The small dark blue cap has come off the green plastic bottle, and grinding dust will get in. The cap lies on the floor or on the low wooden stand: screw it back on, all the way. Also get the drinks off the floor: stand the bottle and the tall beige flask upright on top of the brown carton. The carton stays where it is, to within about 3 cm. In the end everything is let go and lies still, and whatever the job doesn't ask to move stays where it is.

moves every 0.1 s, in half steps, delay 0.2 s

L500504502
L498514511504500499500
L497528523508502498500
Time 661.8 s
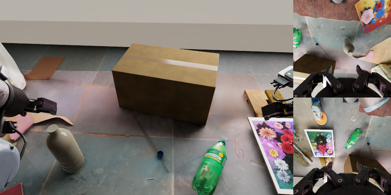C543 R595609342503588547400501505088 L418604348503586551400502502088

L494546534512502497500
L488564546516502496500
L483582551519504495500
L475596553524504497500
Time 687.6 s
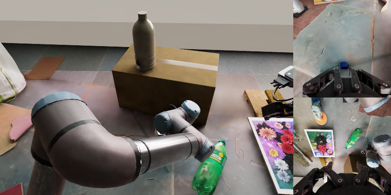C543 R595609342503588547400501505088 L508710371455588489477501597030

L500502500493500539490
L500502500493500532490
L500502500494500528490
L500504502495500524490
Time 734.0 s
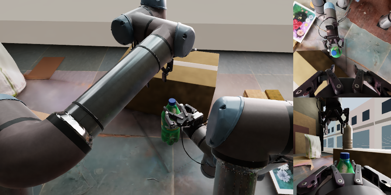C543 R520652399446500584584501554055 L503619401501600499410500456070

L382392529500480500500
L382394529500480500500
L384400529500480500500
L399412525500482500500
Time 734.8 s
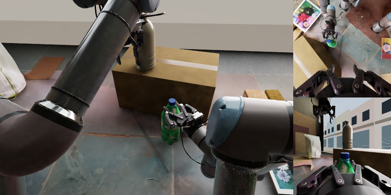C543 R520652399446500584584501554055 L478596407501600500418501443070

L488492503
L494498501
hold
hold
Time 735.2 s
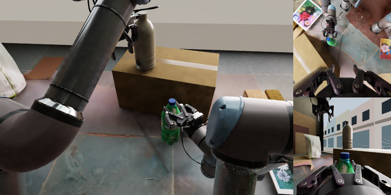C543 R520652399446500584584501554055 L475594408501600500419501442070

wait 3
R500478500
R500456502500502500490
R503420503500506500490
R503390505500508500490
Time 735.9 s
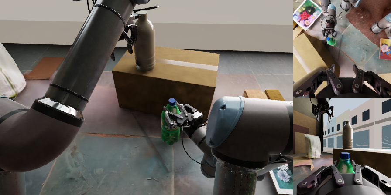C543 R520651399446500584584501554055 L475594408501600500419500441070

R506360509500514500490
R507336511500516500490
R509320512500520500490
R507356511502516500490
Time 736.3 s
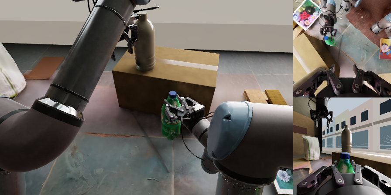C543 R521640400449500586586501551055 L475595408501600500419500441070

R509352510502516500490
R509346510502518500490
R509330512500520500490
R509316514500522500490
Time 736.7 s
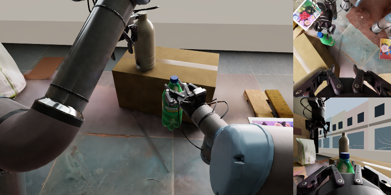C543 R522619402456500590590501544055 L475594408501600500419501441070

R509354510500518500490
R508350508500518500490
R508356508500518500490
R509350510502518500490
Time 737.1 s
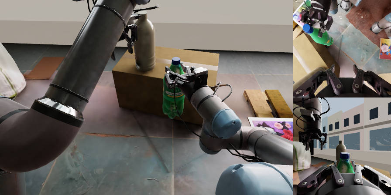C543 R523599404464500593593501536055 L475594408501600500419501441070

R506360509502516500490
R506374509502514500490
R505410505500510500490
R503440503500506500490
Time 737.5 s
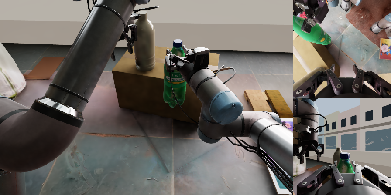C543 R524582405470500595595501530055 L475594408501600500419501441070

R502466500
R500482500
R500490500
R500494500
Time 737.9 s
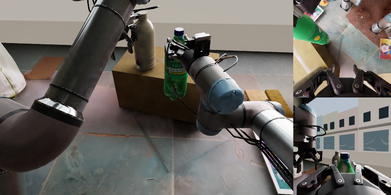C543 R525576406473500596596501527055 L475594408501600500419501441070

R500496500
hold
hold
hold
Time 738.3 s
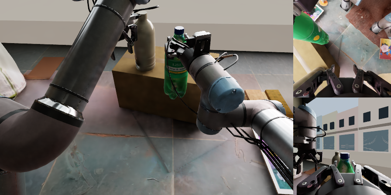C543 R525575406473500596596501527055 L475594408501600500419501441070

hold
R507498523
R534494585
R575496665
R623504740
R612508708
R641522728
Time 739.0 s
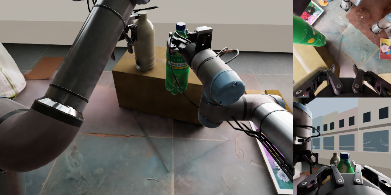C543 R529574418473500596596501527055 L475594408501600500419501441070

R653534715
R622532665
R607532633
R570524582
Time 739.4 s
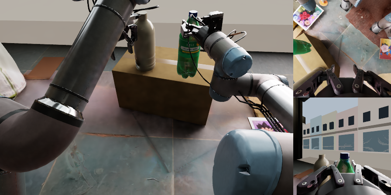C543 R546576445473500596596501527055 L475594408501600500419501441070

R545518551
R525512527
R514508515
R508506508
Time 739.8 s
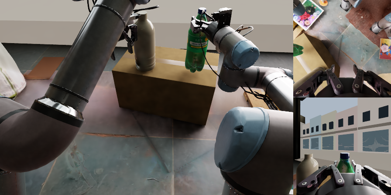C543 R553578454473500596596501527055 L475594408501600500419501441070

R505506505
R503504503
R502504501
hold
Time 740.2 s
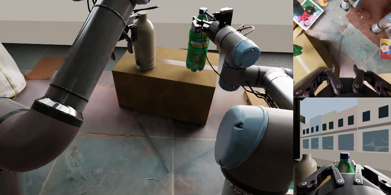C543 R555578455473500596596501527055 L475594408501600500419501441070

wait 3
R498502499
R500504498
R500506498
R500506498
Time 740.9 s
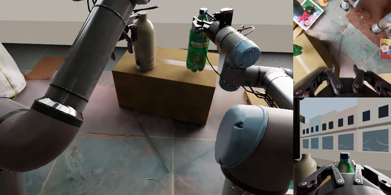C543 R555579455473500596596501527055 L475594408501600500419501441070

R500504500
R500504500
R500506500
R500508500
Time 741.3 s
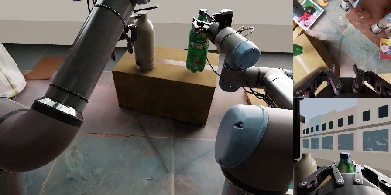C543 R555579455473500596596501527055 L475594408501600500419501441070

R500508500
R500506500
R500506500
R500508500
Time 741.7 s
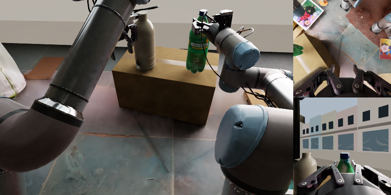C543 R555580455473500596596501527055 L475594408501600500419501441070

R500508500
R500508500
R500506502
R500506502
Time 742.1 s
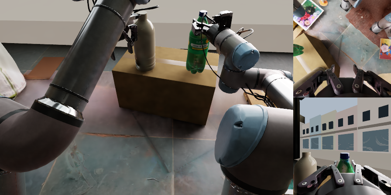C543 R555581455473500596596501527055 L475594408501600500419501441070

R500506502
R500508500
R500510500
R500500500
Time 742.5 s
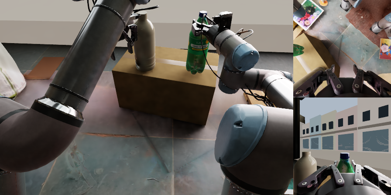C543 R555581455473500596596501527055 L475594408501600500419501441070

hold
R500498500
R500496500
R500494500
R500492500
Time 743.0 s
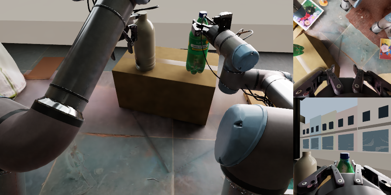C543 R555581455473500596596501527055 L475594408501600500419501441070

R500490500
R500488500
R500490500
R500490498
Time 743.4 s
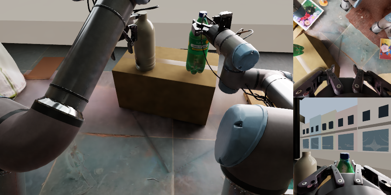C543 R555581455473500596596501527055 L475594408501600500419501441070

R500490498
R500490498502500500533
R500492498502500500533
R500494500502500500533
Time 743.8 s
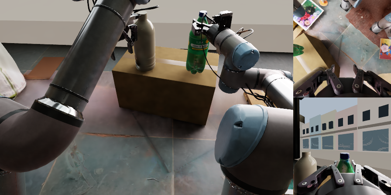C543 R555581455473500596596501527055 L475594408501600500419501441070

R500496500502500500533
R505484485500500500531
R509474469500500500515
R516452447
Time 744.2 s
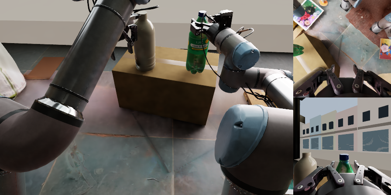C543 R555580455473500596596501527079 L475594408501600500419501441070

R520438428
R523426415
R525420406
R525424412
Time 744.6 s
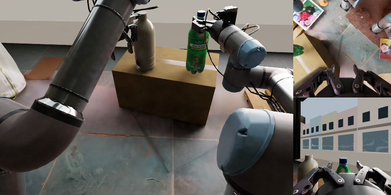C543 R556574449473499596596500527087 L475594408501600500419501441070

R523432421
R516454443
R510472463
R506488480
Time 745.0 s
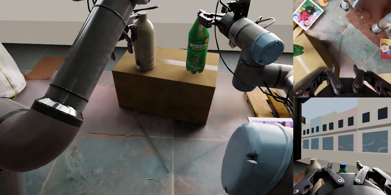C543 R559563437473499596596500527087 L475594408501600500419501441070

R504498491
R503502497
R502504500
R500506500
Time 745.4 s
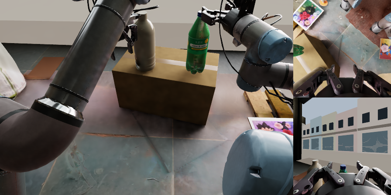C543 R560561435473499596596500527087 L475594408501600500419501441070

R500504500
hold
hold
hold
hold
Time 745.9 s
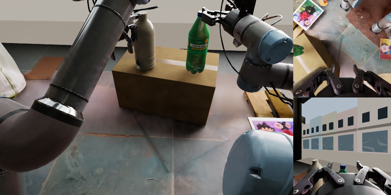C543 R560562435473500596596501527087 L475594408501600500419501441070

hold
hold
hold
hold
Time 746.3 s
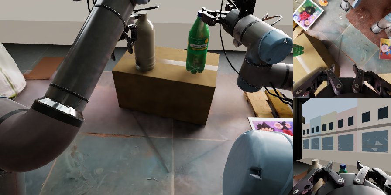C543 R560562435473500596596501527087 L475594408501600500419501441070

hold
hold
hold
hold
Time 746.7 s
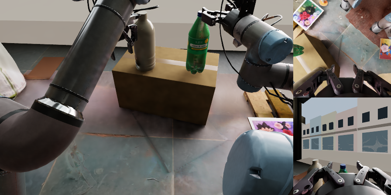C543 R560562435473500596596501527087 L475594408501600500419501441070

hold
hold
hold
hold
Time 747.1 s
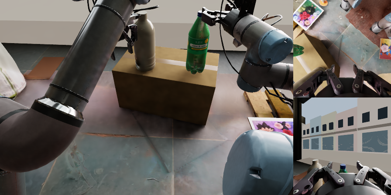C543 R560562435473500596596501527087 L475594408501600500419501441070

done
